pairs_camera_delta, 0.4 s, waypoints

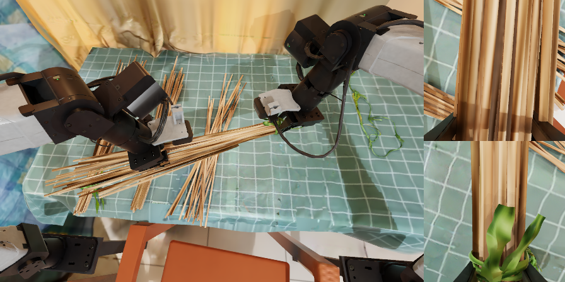R 167 -40 495, -27 50 82, -30 -85 43, 29. L -116 29 470, 27 34 90, 33 85 -42, 48. Camera 564, -4 -43 -90

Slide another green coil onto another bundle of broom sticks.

R: position x=-25 y=+8 z=-1 rotation rx=-0.2 ry=+0.4 rz=+0.2 grip=-29 | L: position x=-1 y=+1 z=+0 rotation rx=-0.3 ry=-0.2 rz=+0.1 grip=-43
